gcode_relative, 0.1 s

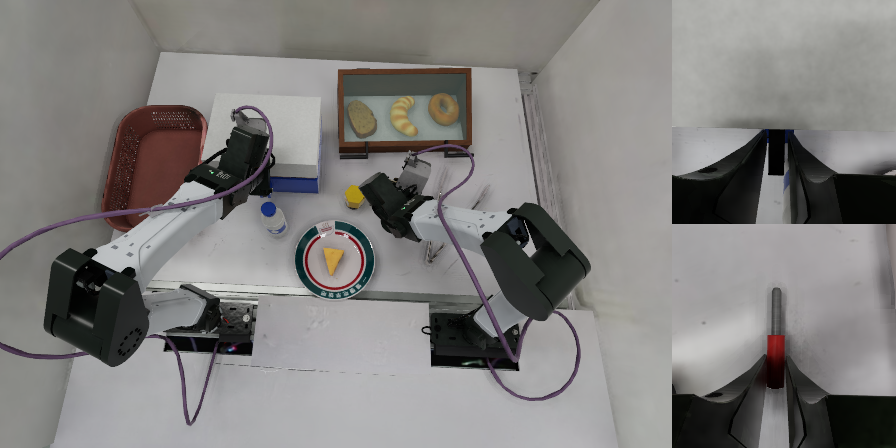R 307 -134 21, 67 -25 -70, -35 -94 0, 15. L 315 208 112, 62 1 -78, 2 -100 1, 15. Camera -26 25 839, 31 0 -95, 5 -100 2

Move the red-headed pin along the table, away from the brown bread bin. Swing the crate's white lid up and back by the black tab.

T1 G91 G1 X-0.2 Y0.4 Z0.1 A0.2 B0.1 C0.0 S3.7
T2 G91 G1 X0.0 Y0.0 Z0.0 A0.0 B0.0 C0.0 S3.2
